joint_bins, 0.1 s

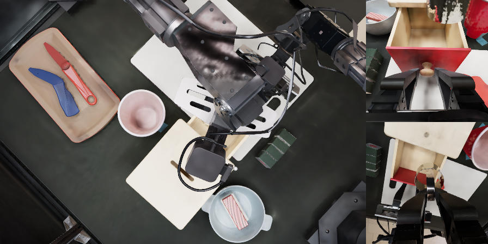R joints -4 34 -39 -1 95 63, 42 40 185, 0 -2 -100, 39 -92 2, 10. L joints -26 37 0 47 90 -135, -26 61 56, 82 5 -58, 7 -100 0, 24. Camera 131 37 741, -6 -6 -100, -69 72 0

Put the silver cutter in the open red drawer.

128 131 123 128 131 129 0 128 128 128 128 128 128 0
